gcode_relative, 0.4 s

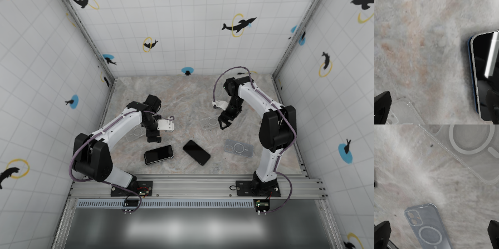R 312 -175 106, -19 16 -97, 78 -58 -24, 92. L 262 179 94, 7 -15 -99, -100 -7 -6, 92. Camera -120 2 852, 49 3 -87, 0 -100 -4

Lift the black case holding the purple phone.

T1 G91 G1 X4.3 Y6.0 Z3.2 A0.5 B-2.6 C1.8 S92.8
T2 G91 G1 X-27.2 Y-47.9 Z-0.8 A-2.4 B-2.5 C-14.3 S93.0
